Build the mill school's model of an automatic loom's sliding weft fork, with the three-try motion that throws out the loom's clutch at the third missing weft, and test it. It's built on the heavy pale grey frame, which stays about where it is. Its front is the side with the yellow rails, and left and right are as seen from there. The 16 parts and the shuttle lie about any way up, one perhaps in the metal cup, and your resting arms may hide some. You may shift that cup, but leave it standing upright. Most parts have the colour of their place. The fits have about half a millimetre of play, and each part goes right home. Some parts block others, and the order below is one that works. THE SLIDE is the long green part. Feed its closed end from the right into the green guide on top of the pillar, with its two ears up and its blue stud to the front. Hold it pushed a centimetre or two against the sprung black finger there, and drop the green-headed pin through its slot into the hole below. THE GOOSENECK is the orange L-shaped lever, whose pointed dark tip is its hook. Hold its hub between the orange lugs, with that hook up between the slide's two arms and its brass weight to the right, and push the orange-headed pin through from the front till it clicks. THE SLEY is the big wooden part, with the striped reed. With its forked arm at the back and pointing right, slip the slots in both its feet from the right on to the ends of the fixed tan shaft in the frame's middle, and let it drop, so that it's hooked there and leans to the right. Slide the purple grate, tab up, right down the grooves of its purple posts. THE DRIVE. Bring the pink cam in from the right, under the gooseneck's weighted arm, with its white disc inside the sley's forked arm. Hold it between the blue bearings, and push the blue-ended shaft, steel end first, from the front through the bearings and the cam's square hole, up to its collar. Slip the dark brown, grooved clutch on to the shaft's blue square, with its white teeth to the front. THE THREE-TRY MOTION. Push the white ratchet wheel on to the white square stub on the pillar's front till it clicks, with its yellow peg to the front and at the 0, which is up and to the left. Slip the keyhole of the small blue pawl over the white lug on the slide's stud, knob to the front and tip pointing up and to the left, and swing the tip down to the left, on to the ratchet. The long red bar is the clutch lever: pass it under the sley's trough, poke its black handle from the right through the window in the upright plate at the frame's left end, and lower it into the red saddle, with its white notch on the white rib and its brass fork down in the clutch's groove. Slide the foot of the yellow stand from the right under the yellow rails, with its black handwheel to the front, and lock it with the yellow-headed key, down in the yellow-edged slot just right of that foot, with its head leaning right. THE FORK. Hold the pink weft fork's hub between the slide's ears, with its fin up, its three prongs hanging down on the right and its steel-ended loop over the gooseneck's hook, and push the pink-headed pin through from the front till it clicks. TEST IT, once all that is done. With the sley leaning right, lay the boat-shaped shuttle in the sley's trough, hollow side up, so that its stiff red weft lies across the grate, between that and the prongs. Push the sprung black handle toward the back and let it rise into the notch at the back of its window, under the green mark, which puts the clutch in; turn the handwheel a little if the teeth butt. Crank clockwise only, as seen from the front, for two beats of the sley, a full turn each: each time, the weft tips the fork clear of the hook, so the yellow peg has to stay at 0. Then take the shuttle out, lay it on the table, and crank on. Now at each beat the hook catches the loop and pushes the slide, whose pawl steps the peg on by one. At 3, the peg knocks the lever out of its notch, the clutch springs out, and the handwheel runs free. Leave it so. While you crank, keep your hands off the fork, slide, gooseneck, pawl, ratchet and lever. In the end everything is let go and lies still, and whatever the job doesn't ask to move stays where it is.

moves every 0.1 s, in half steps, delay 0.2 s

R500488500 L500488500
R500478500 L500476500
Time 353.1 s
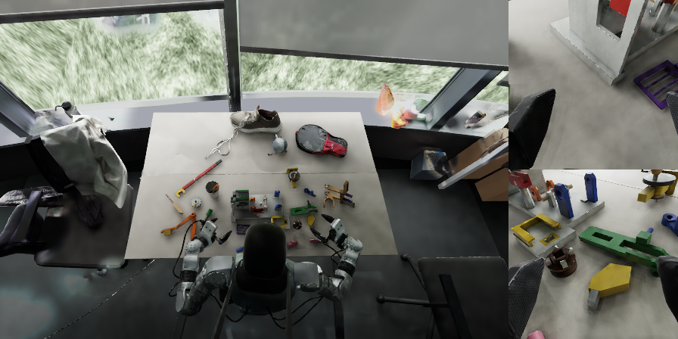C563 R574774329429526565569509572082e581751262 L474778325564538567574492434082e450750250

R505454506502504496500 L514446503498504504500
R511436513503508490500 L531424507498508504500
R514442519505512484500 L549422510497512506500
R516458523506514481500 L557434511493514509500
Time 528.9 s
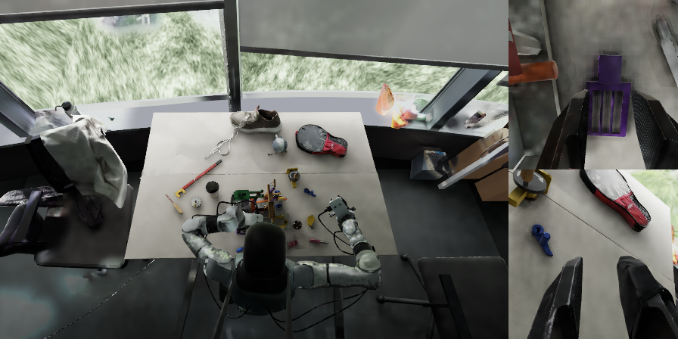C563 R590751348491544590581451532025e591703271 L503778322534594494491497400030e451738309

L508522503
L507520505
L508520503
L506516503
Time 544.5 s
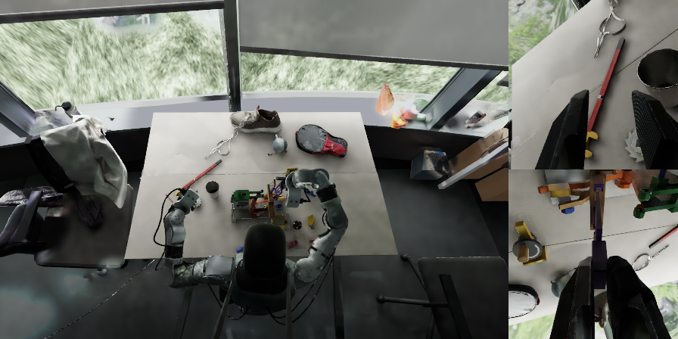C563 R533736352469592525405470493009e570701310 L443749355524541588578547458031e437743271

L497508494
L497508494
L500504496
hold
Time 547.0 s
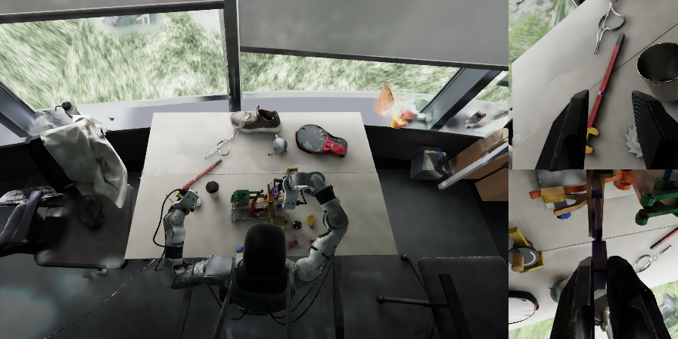C563 R530741353468591526405469494010e571704310 L443750354523542588577547457031e437743271

R494516499
R494516501
R494516501
R494516501
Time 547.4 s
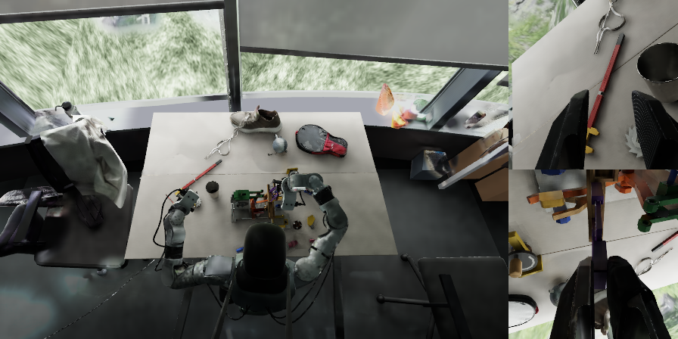C563 R530744352468591527405469494010e571705310 L443750354523542588577547457031e437743271

R494516499
R494516501
R494514501
R496510500
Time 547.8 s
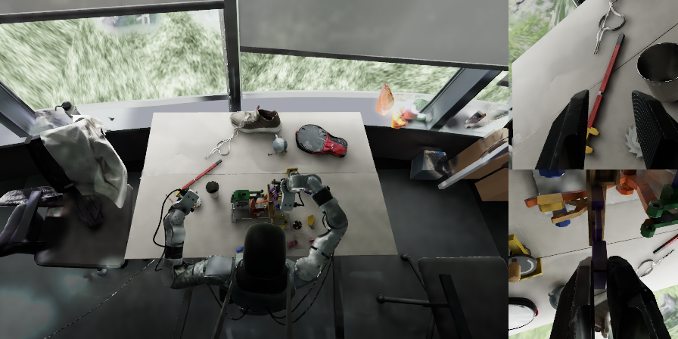C563 R529746353469591527405469494010e571706310 L443750354523542588577547457031e437743271

R496508500
R496508498
R498508498498498500492
R498506498
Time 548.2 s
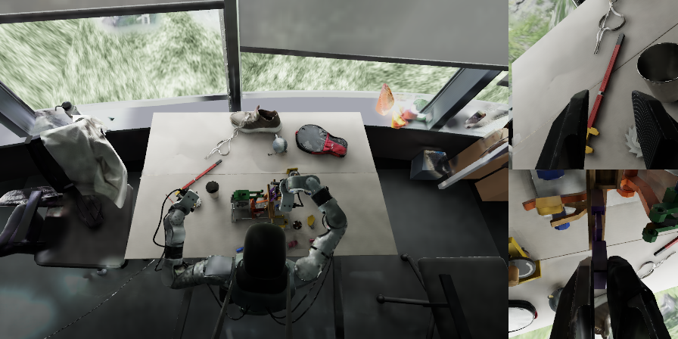C563 R529748353469591527405469494010e571706311 L443750354523542588577547457031e437743271

R498506498
R498506496
R498506496
R498506496
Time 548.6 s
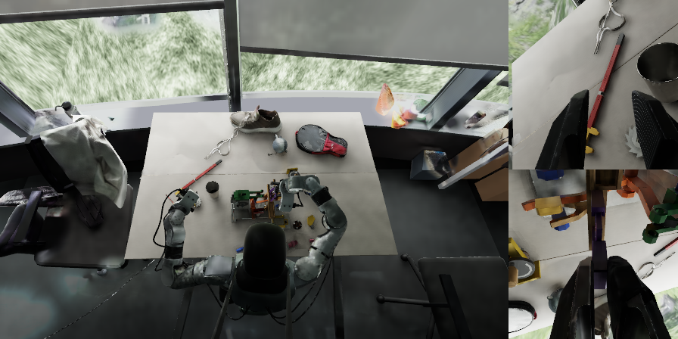C563 R529748353469591526405469494010e571707311 L443750354523542588577547457031e437743271

R498506498
R500506498
R500500500
hold
hold
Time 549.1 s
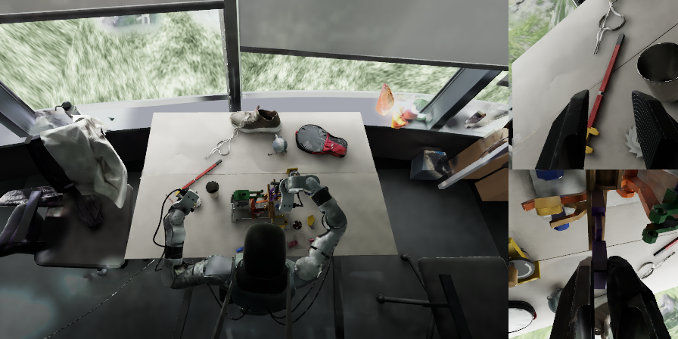C563 R528748353468591526405469494010e571707311 L443750354523542588577547457031e437743271

hold
hold
R500500498
R500498498
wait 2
R500498498502500500514
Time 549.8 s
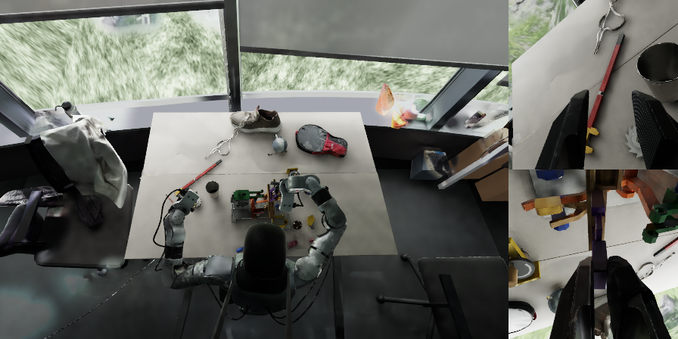C563 R529748353468591526405469494010e571707311 L443750354523542588577547457031e437743271

R500498500502500500510
R500498500502500500506
R506498503
R506498503
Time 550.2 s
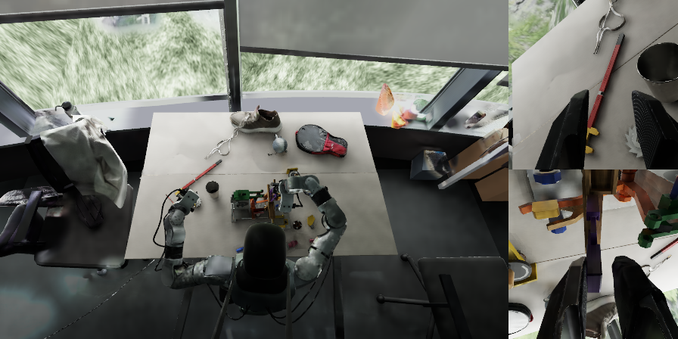C563 R528748352468591525405469492019e571707311 L443750354523542588577547457031e437743271

R504498504
hold
hold
hold
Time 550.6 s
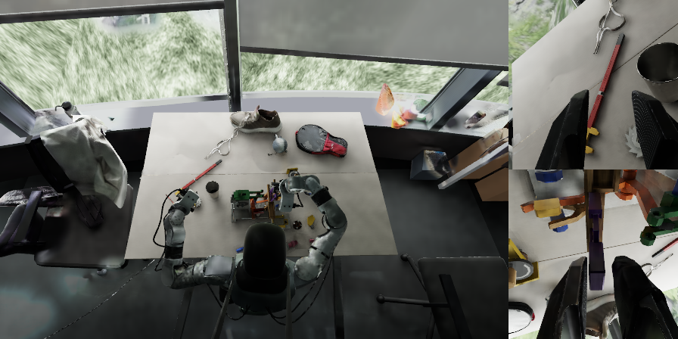C563 R528748352468591526405469493019e571706311 L443750354523542588577547457031e437743271

hold
R504490498
R506478495
R509464487
R510458481
R518474456493490495506
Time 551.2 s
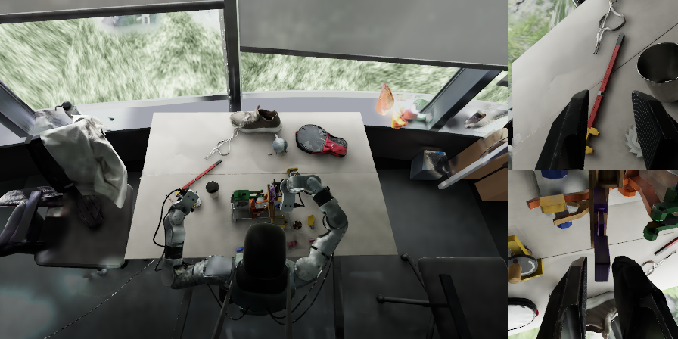C563 R530745352469591527405470494019e573705309 L443750354523542588577547457031e437743271

R520492434489482487506
R523514422484476481500
R521526418484474481500
R518528432487478485500
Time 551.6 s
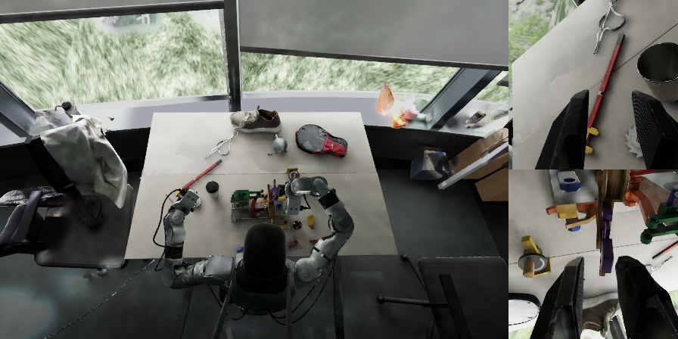C563 R535742343473594521404475488023e576702306 L443750354523542588577547457031e437743271

R516534434487480485500
R518544432484480483500
R520546434484480483500
R520552436486482483500
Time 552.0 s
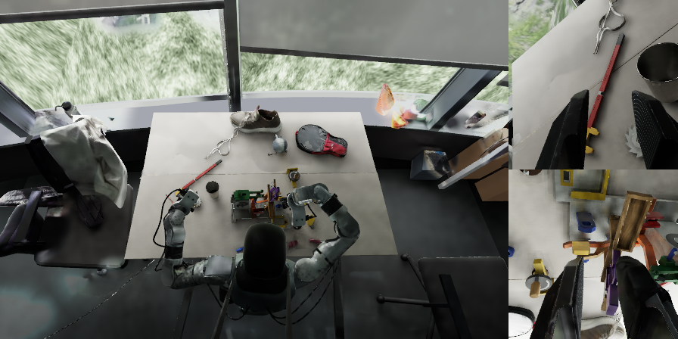C563 R538747332480597512404483478023e580702302 L443750354523542588577547457031e437743271

R522556438486482483500
R521556440489482485500
R519558442489482485500
R519560444489484485500
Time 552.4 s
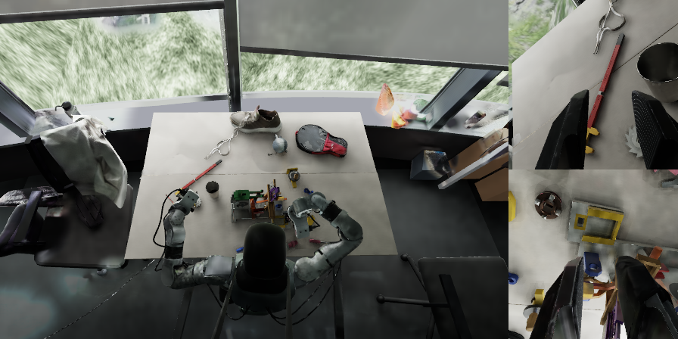C563 R542755321489599503406490468023e582704300 L443750354523542588577547457031e437743271

R520558450489486487500
R515540465493490491500
R512536473493492493500
R510534475493494495500
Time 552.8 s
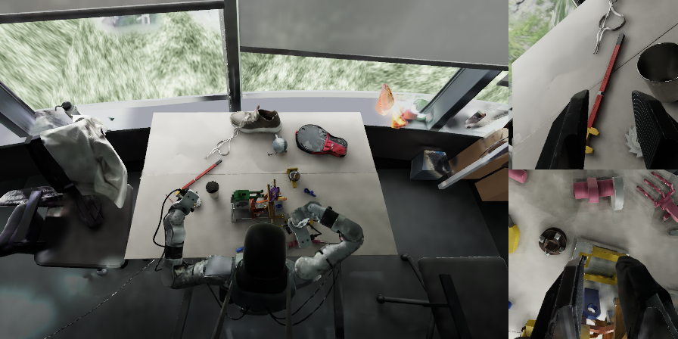C563 R545764313496600498408496461023e584708299 L443750354523542588577547457031e437743271

R510536475493494495500
R506530477496494496500
R504526480496494496500
R504522482494494497500
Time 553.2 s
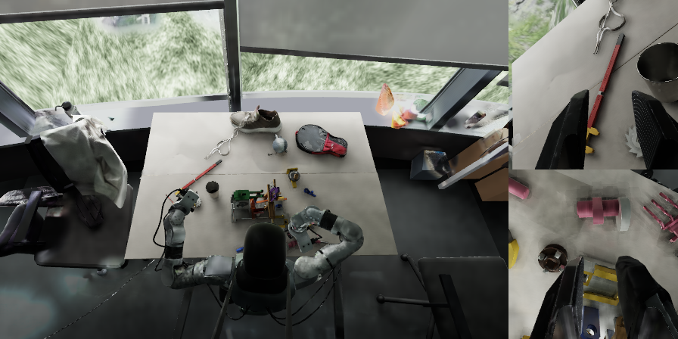C563 R547769311499600497409498459023e584710299 L443750354523542588577547457031e437743271

R504520482494496497500
R504520482494496497500
R504520482494496497500
R503518484494496499500
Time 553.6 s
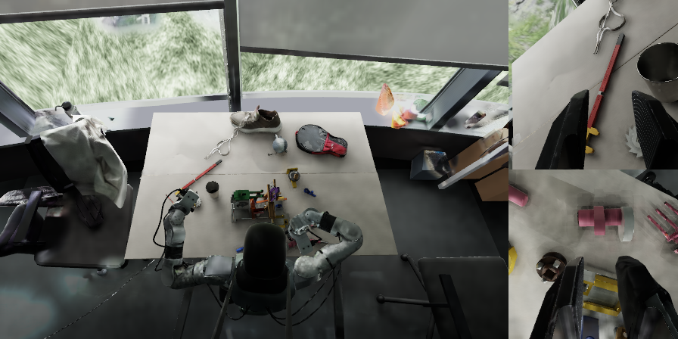C563 R547771309500600496409499458023e584711299 L443750354523542588577547457031e437743271

R501514486496496498500
R501510488
R501506488
R501506488
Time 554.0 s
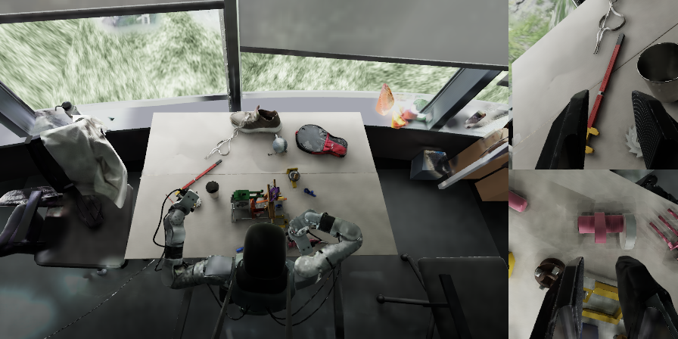C563 R547773309501600496410499457023e584712299 L443750354523542588577547457031e437743271

R501506488494498501500
R501506488494500501500
R501504490
R501502494
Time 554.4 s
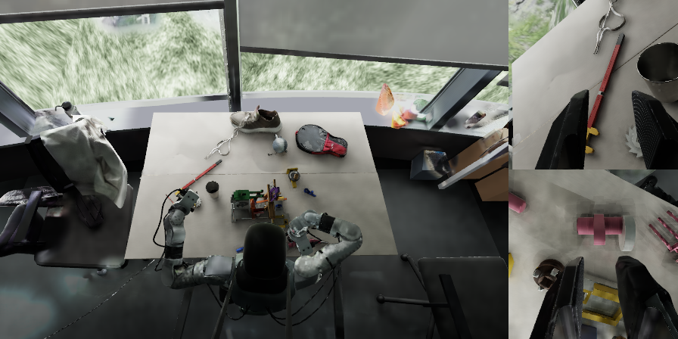C563 R547773308501600495410499456023e584712299 L443750354523542588577547457031e437743271

R500502496
hold
hold
hold
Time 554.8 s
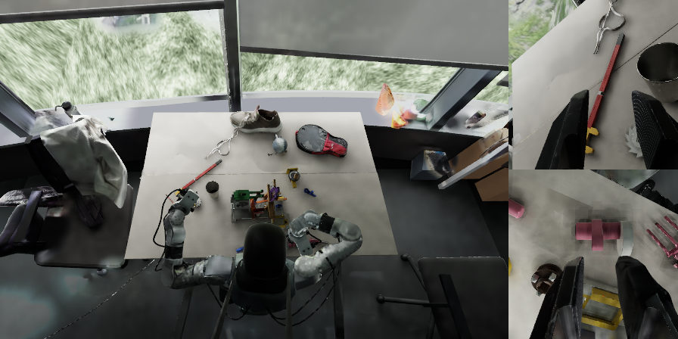C563 R547774307501600494410498456023e584713299 L443750354523542588577547457031e437743271

hold
R502514498500498498500
R504526496
R504526498500498498500
R502524502
R500520502
R502520504
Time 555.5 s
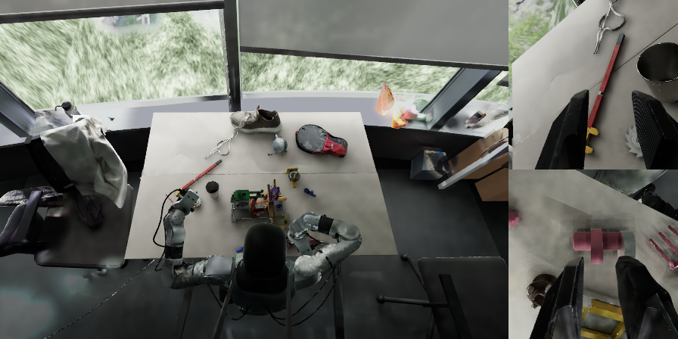C563 R548778306502600493411498455023e584715300 L443750354523542588577547457031e437743271

R502518504
R502514504
R500514502
R500514502
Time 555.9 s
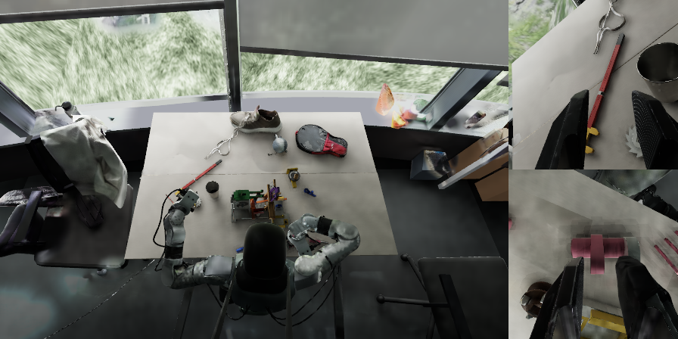C563 R548781306502600493410499456023e584717300 L443750354523542588577547457031e437743271

R500512502
R502506504
R502504504
hold
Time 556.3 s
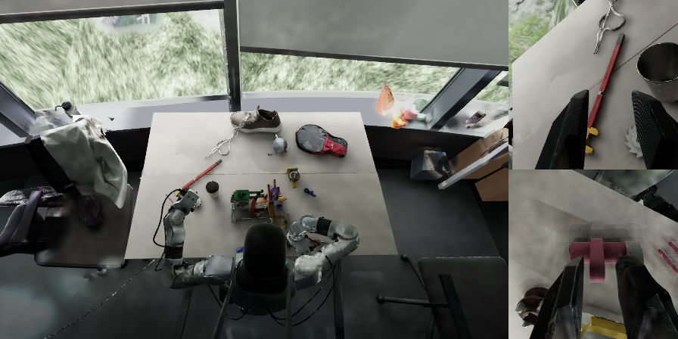C563 R548783306502600493410499456023e584719300 L443750354523542588577547457031e437743271

hold
hold
hold
R500498500498504500500
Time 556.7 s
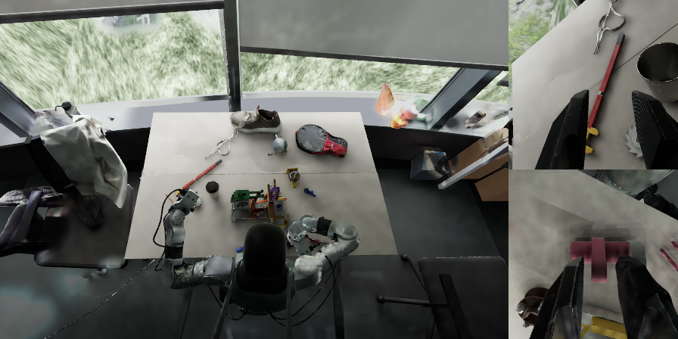C563 R548783306502600493410499456023e584719300 L443750354523542588577547457031e437743271

R502498498498508500500
R502498498498506500500
hold
R500498500500502500477
R500498500500502500477
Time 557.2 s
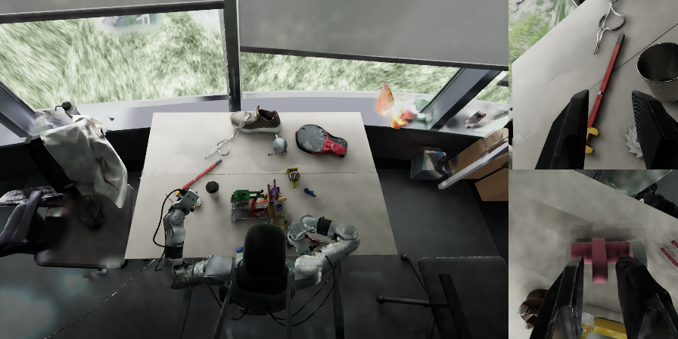C563 R548783306502600493409498458023e584719300 L443750354523542588577547457031e437743271

R500498500500502500490
R500498500500500500492
R500498500500500500492
R500500500500500500492
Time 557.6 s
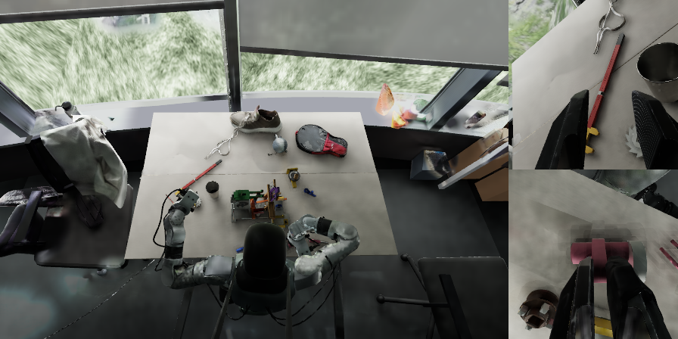C563 R548783306502600492409498459010e584718300 L443750354523542588577547457031e437743270

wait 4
R500486500 L516498495502508496500
R498472500 L529496489505518493500
R488450505491508511492 L549490482513530489500
R477438508480516522492 L560486478517536486500
R471438515475522530492 L566484476519540484538
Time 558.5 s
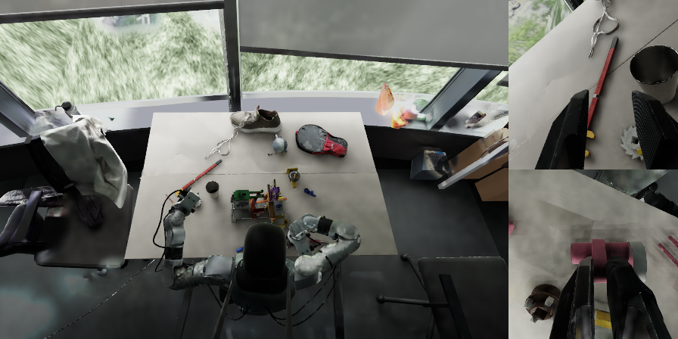C563 R548780306501600492409498459010e585716299 L446750353529541587575547453031e438744270

R467442515473524533492 L568484474519542486538
R467446517475526532492 L568486472519542484523
R466448519475526532492 L570488472519544484505
R468450519473526533492 L572486471519544484500
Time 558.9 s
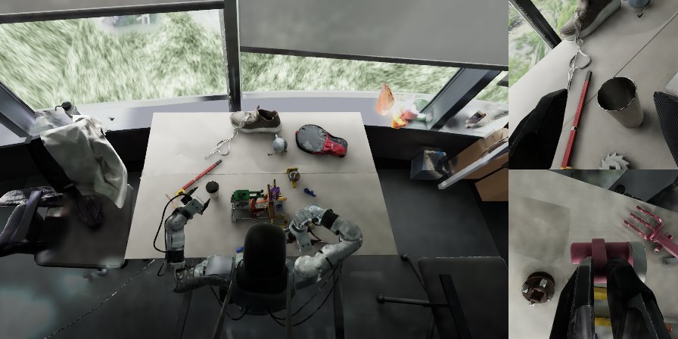C563 R543768309482596478406477474010e584712300 L458747348554527580565547440068e440748268

R468452519473524535492 L572486471519544484500
R466452521475524534492 L570486472516544482500
R466454521475524534492 L570486472516544482500
R466456523475524534492 L570486470516542482500
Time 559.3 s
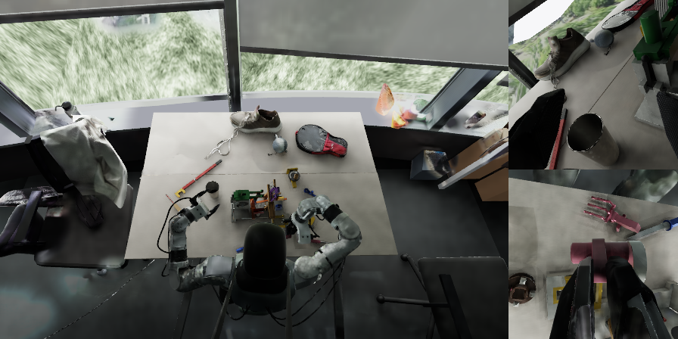C563 R538761311461586467410457493010e583711301 L469745343574514565552549430068e443751269

R468458523475524532492 L569488468516542482500
R468458525477526532492 L569486468516544482500
R468460525477526532492e499520506 L570486470516544482500
R468462525477526532492e498526504 L569486468516544482500
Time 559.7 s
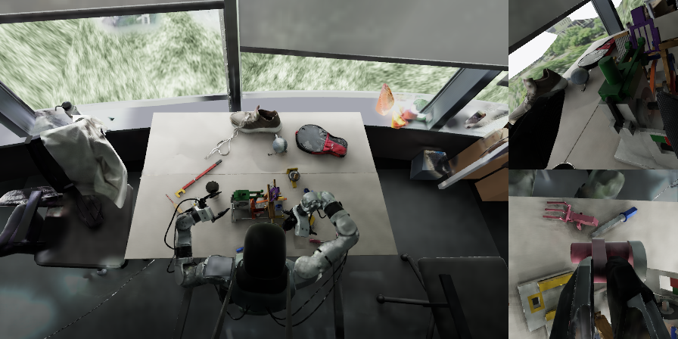C563 R534755314444573462418443511010e582712303 L478744339587503549540553425068e446754273

R464460527477526534492 L569488468516544482500
R467460529479526534492 L571486467516544482500
R466464527477526534492 L573486467516546482500
R470470525477526532492 L577486467515542485500
